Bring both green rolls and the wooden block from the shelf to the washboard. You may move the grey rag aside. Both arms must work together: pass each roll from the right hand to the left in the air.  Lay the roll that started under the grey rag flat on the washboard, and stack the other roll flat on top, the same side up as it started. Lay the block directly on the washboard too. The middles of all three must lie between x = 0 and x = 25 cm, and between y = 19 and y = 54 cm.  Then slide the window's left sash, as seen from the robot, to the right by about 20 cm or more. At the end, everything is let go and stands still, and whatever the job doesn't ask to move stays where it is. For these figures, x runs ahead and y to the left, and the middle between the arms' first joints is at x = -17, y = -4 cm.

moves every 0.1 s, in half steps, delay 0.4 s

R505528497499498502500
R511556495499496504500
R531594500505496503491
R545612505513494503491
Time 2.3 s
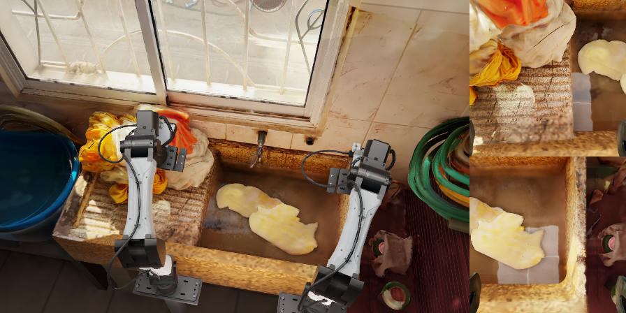C554 R584733393508587548598502480098 L450734418510587548598500480098

R556632509515494502488
R559644514516494504492
R560644518516496504489
R560642518517496504492
R562644517516496504489
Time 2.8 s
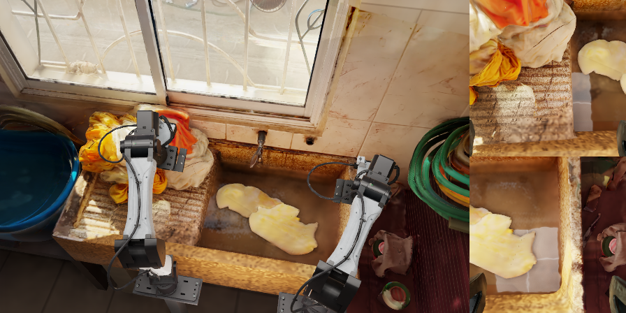C554 R593752395509586550597503478088 L450734418510587548598500480098

R562646515516496504492
R573628527518498499489
R585614536524498496492
R587612544519500503492
R582620545511502512500
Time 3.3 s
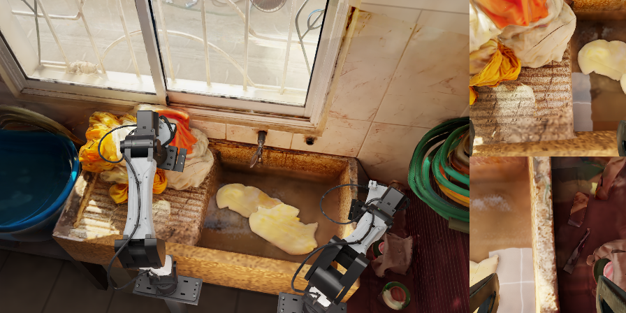C554 R612786400513578561597503474068 L450734418510587548598500480098

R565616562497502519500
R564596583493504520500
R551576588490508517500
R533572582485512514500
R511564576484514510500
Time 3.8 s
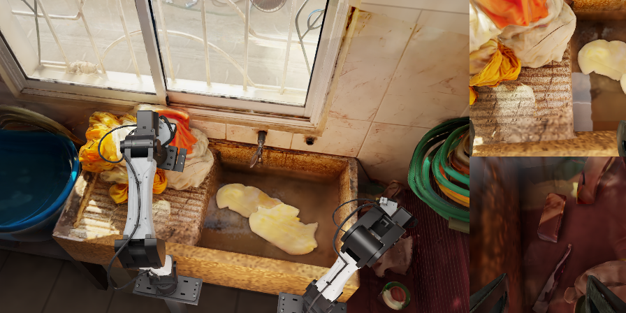C554 R630816407513575565595508471057 L450734418510587548598500480098

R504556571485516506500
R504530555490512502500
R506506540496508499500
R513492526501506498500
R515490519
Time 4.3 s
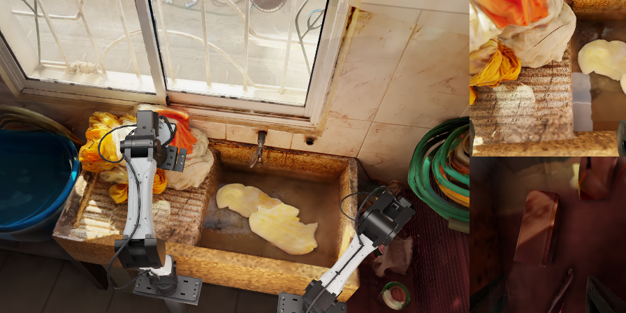C554 R634833421507583555593515466057 L450734418510587548598500480098

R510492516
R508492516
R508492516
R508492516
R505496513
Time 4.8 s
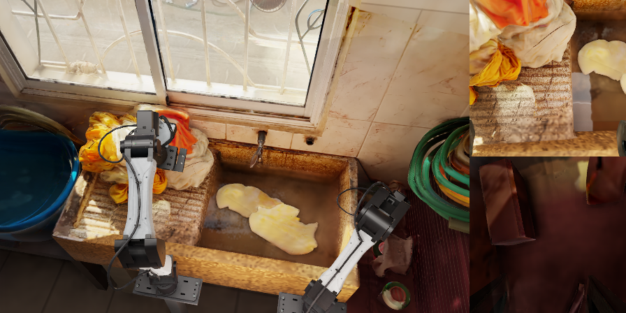C554 R634835424508585553592515463057 L450734418510587548598500480098

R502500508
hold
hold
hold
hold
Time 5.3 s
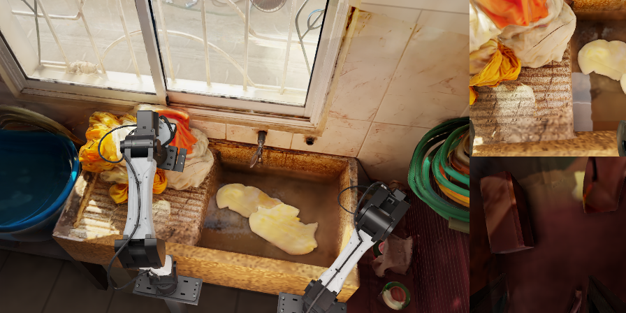C554 R635834426509584554591514462057 L450734418510587548598500480098

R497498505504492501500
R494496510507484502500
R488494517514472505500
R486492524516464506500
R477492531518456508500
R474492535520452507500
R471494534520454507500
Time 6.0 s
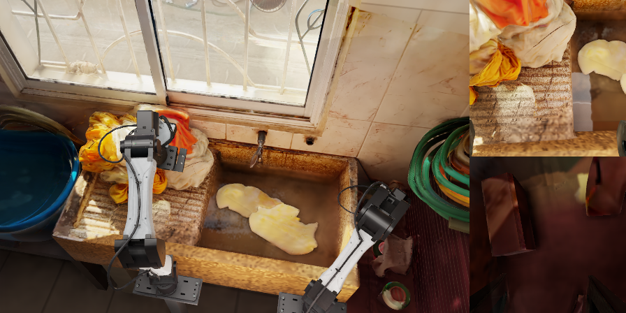C554 R635834428506583555593516466057 L450734418510587548598500480098

R469494533518458508500
R469492524516464506500
R470490522516470504500
R484492510509484502500
R495498503502496501500
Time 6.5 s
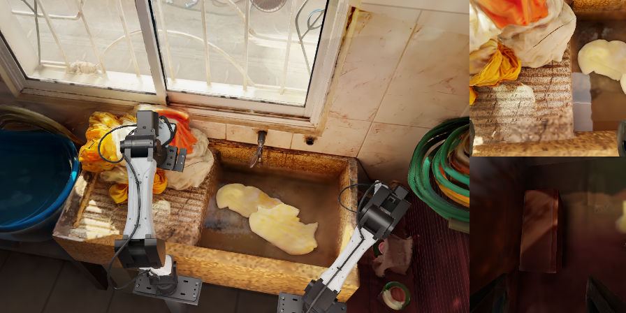C554 R630835434488579560597522489057 L450734418510587548598500480098

hold
hold
hold
hold
R498504507
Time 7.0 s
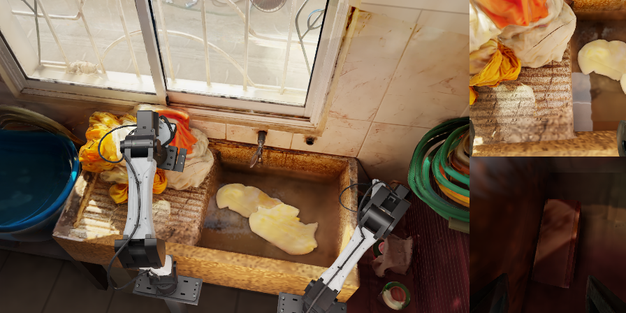C554 R628835436481576562597524500057 L450734418510587548598500480098

R498510515
R499522521
R500532525
R502536526
R505536528
R508526525
R511518520
R511506512503502497478
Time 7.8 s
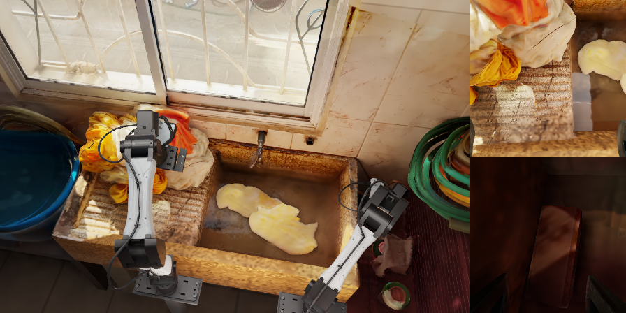C554 R628840440480576561597525501057 L450734418510587548598500480098

R508500506503502497478
R504500501501500498471
R504504493498502499476
R502504493498500499476
R503504495498500499476
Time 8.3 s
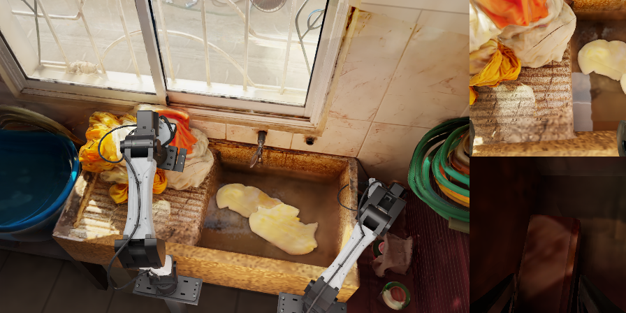C554 R629843444479576562597526501040 L450734418510587548598500480098

R503504495
R503504495
R503504495
R503504495
R503504495
R503504495
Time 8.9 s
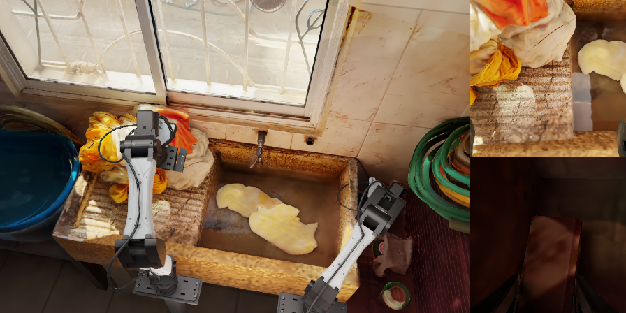C554 R629843444479576562597526501040 L450734418510587548598500480098

R503504495
R503504495
R503504495
R503504495
R501504496
R501504498
R500504498
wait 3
R511470493504502499490
R523436486509502496490
R529420474507504494490
R537406466507510494490
R540384461514516490490
R532370457521522486490
R533364452526526481490
R534368448530530480490
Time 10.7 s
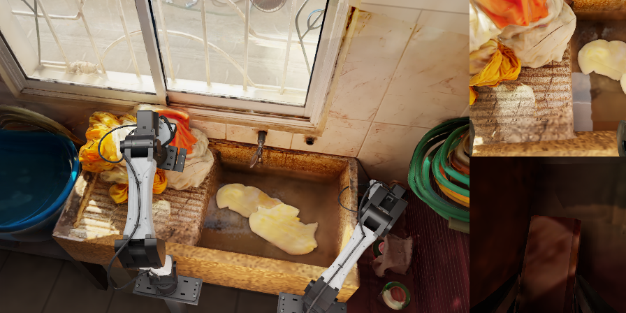C554 R630842438481578559597525498039 L450734418510587548598500480098

R530384457529526482490
R524400465526520487490
R505446497516508496490
R489482523507498504490
R491486529507496504490
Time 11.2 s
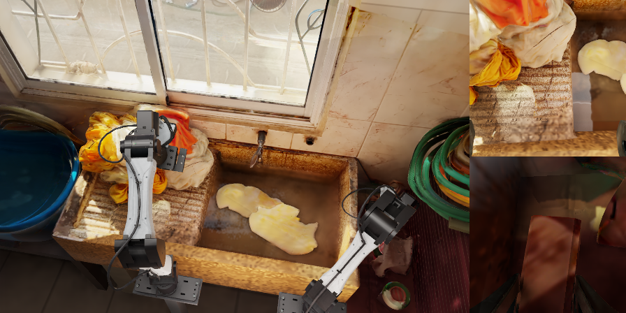C554 R636825426501572569598513485039 L450734418510587548598500480098

R494484526507496504490
R498476523509498502490
R502468524510498499490
R502468524510498499490
R500468525510498499490
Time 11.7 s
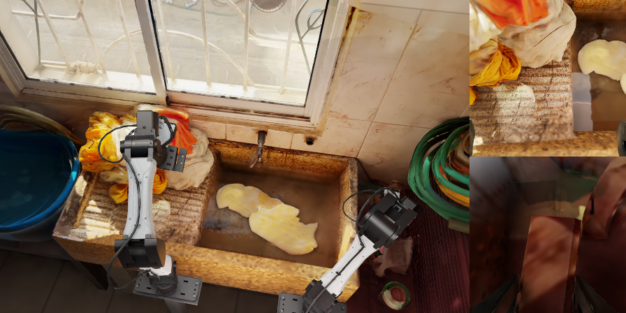C554 R637825424504572570597513481039 L450734418510587548598500480098

R499472521510498499490
R500476515508498500490
R501478510508498500490
R500480508506498499490
R501484506
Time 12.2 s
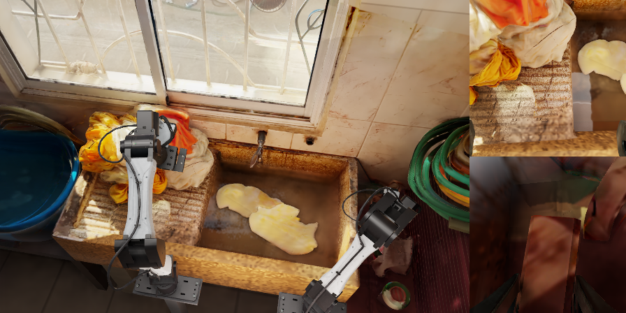C554 R637824425504571570597513481039 L450734418510587548598500480098

R503486503
R503486503
R503486503
R502488501
R502494500
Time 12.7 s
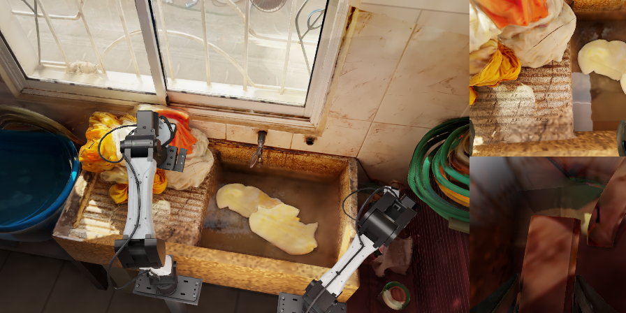C554 R636823426502569572597515482039 L450734418510587548598500480098

hold
R500504498
R500504498
R500504498
R500504498
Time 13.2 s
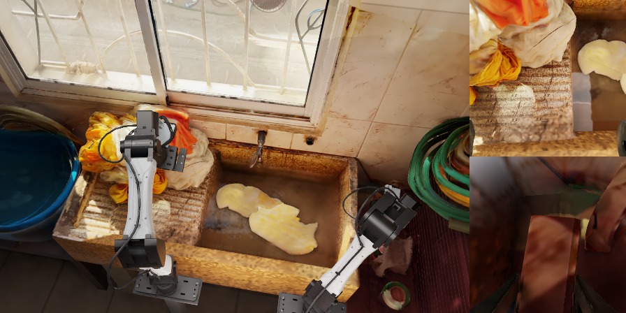C554 R637821427503568573597514483039 L450734418510587548598500480098

hold
R500504498
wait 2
R499472480506502499490
R498442461512504497490
R485414442517508494490
R484402428519510493490
R454404423511510495490
R428408425505510497490
R401416436500506500490
R392428441497506503490
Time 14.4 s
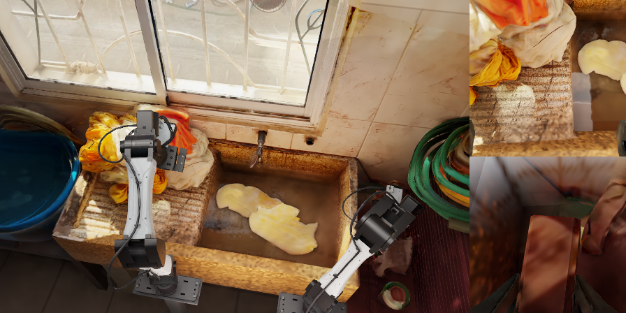C554 R636810422508563578598510482039 L450734418510587548598500480098

R364464460490498509490
R344492471485494514490
R331514483482492517490
R329520485480492519490
R333502501484492517490
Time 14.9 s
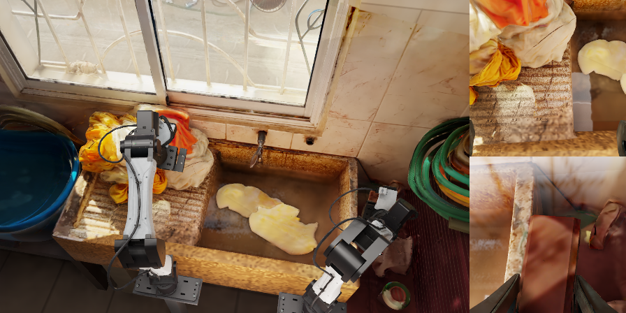C554 R615786409511557581598507482039 L450734418510587548598500480098

R338486512487494516490
R338492510484494517490
R337504506479496516490
R338500510483498513490
R337494514486500512490
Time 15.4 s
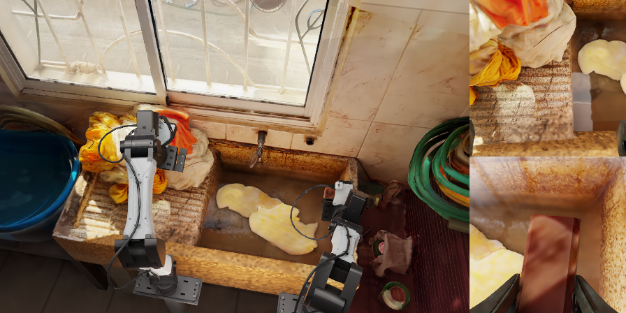C554 R573781410489563577599515502039 L450734418510587548598500480098

R337510506485502508490
R337526498486506503490
R333534493489506499490
R329534492491506498490
R328536490493504496490
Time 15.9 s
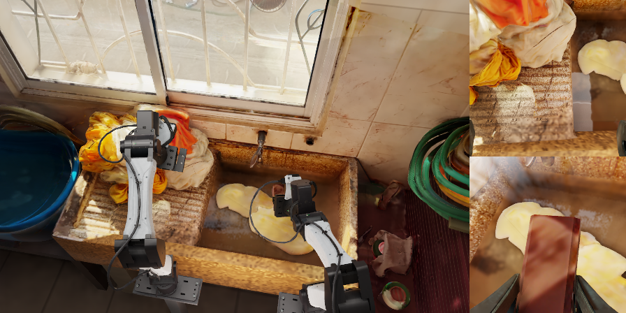C554 R531780409468568566595525520039 L450734418510587548598500480098

R327538486493502496490
R330544487494502493490
R332548487496502493490
R356562495498504492490
R379572504500504492490
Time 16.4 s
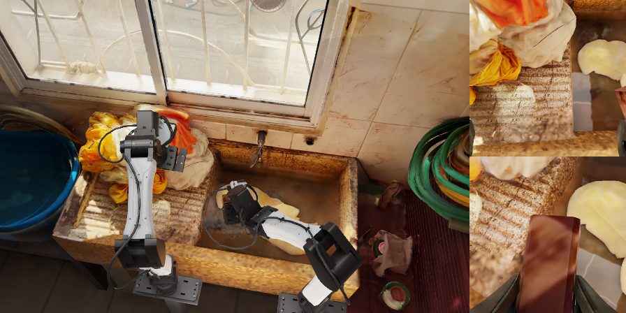C554 R488786403460573555591527531039 L450734418510587548598500480098

R417584515500508492490
R441588519502510491490
R469580518502510493490
R485570516504508493490
R499554513504508493490
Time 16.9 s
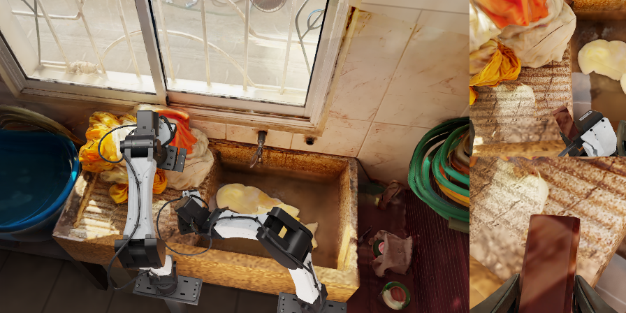C554 R457795399457575550589527536039 L450734418510587548598500480098

R507544511504508491490
R509534510502508491490
R509530510502508493490
R509528510502508493490
R509528510502508493490
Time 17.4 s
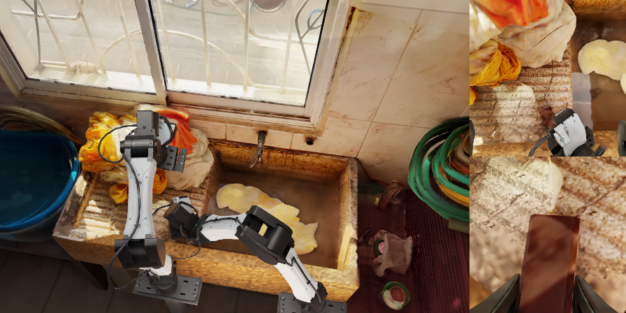C554 R450806400458576549589527536039 L450734418510587548598500480098

R511530510502508491490
R511530510502508491490
R508524508502506493490
R505510505503504495490
R501500504
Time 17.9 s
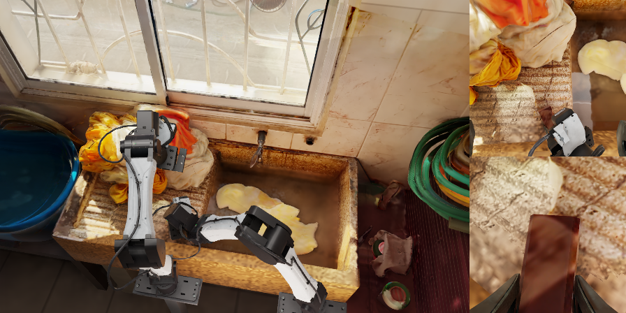C554 R450806400458576549590527535039 L450734418510587548598500480098

hold
hold
R501504498
R501504498
hold
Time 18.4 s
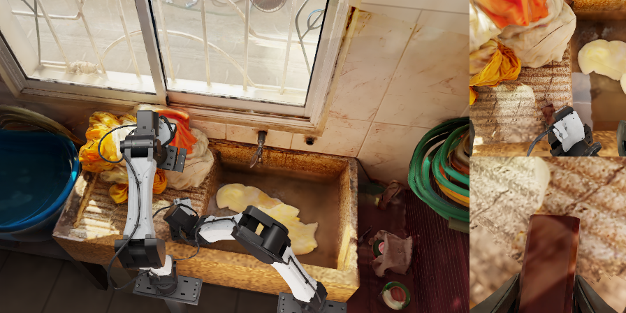C554 R451809401462577552591523533039 L450734418510587548598500480098

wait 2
R502506500
R502508500
R502510500500500500509
R500508500
R500506500500500500523
R500506500500500500523
R500504500500500500512
R500504500
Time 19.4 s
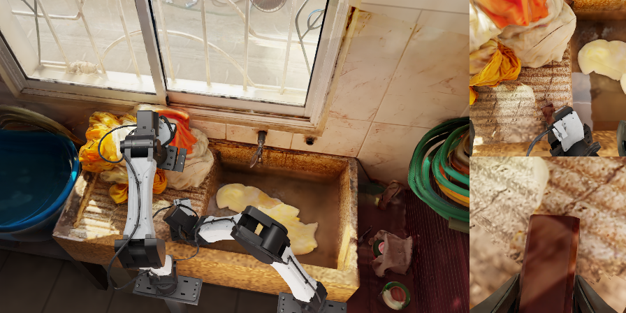C554 R451810401462577552592523533039 L450734418510587548598500480098

hold
hold
hold
hold
hold
hold
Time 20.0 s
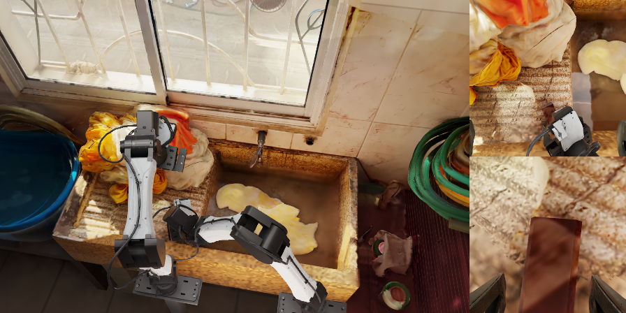C554 R451811401462577552592523533061 L450734418510587548598500480098

R489450507504500509500
R479396514509500518500
R501386514507502513500
R528382514506502507500
R566388514506502500500
R592402514507502494500
R640422516505504486500
R669438517503504481500
R687448513501508479500
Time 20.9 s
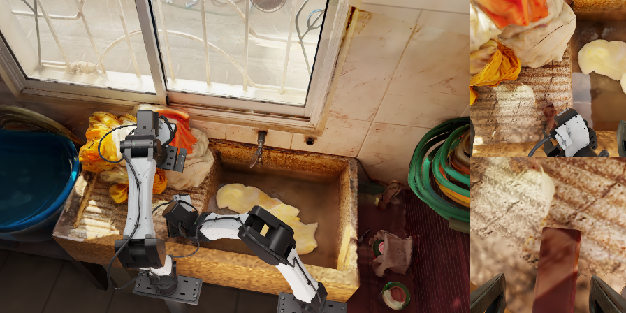C554 R453798401461575553591524533061 L450734418510587548598500480098

R688452508501510481500
R690462491499516486500
R695472480496520491500
R696480469494522491507
R693484464494524493507
